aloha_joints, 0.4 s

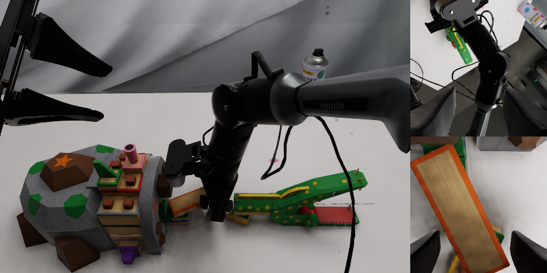R joints 37 123 -88 10 52 -56, 329 -5 29, 1 19 -98, 100 -4 0, 65. L joints -8 73 -65 -52 67 -63, 259 109 323, 28 -75 -60, 84 -12 54, 44. Camera 27 -15 471, 73 4 -68, 0 -100 -5
[-0.143, 1.266, -1.138, -0.907, 1.163, -1.106, 0.44, 0.651, 2.142, -1.535, 0.176, 0.903, -0.977, 0.65]

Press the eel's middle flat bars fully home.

[-0.143, 1.266, -1.138, -0.907, 1.163, -1.106, 0.44, 0.677, 2.109, -1.480, 0.180, 0.871, -0.961, 0.50]
